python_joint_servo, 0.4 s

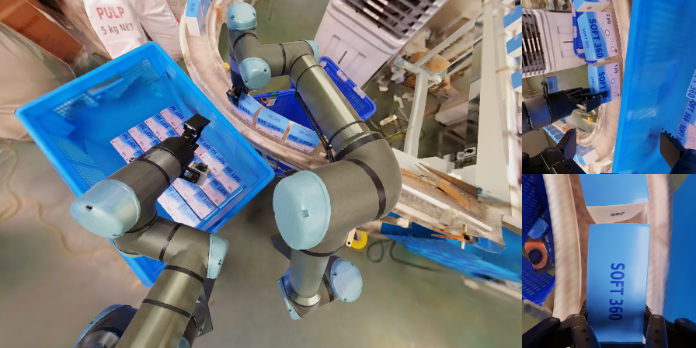R joints 90 -50 61 -102 -91 -34, 758 -142 855, 1 -1 -100, -57 82 -1, 54. L joints 53 -94 125 -175 -88 -75, 550 39 1015, 66 -46 -60, -32 55 -77, 87. Camera 287 4 1467, 21 -21 -96, -30 -94 14
right.servo_j([1.573, -0.877, 1.071, -1.786, -1.585, -0.594])
right.gripper.move(0.054)
left.servo_j([0.923, -1.634, 2.176, -3.058, -1.542, -1.310])
left.gripper.move(0.087)

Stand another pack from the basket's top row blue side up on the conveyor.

right.servo_j([1.573, -0.874, 1.065, -1.778, -1.584, -0.594])
right.gripper.move(0.074)
left.gripper.move(0.088)
